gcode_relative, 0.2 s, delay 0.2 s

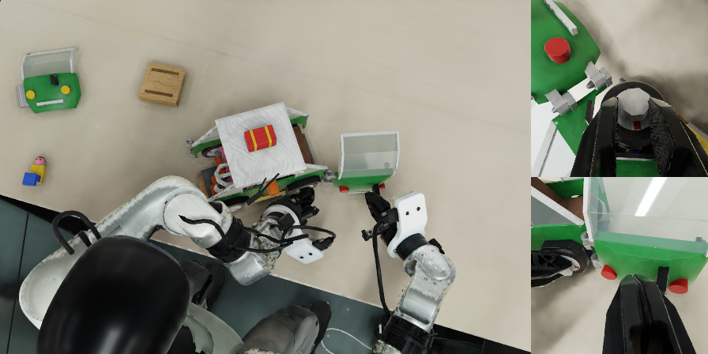R 332 -208 80, 60 70 -38, 69 -70 -19, 0. L 309 -103 37, 76 -20 -61, -42 57 -71, 20. Camera 55 -128 928, 28 11 -95, 36 -93 0

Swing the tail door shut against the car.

T1 G91 G1 X4.5 Y0.5 Z-1.9
T2 G91 G1 X0.0 Y0.0 Z0.0 A0.0 B0.0 C0.0 S0.0
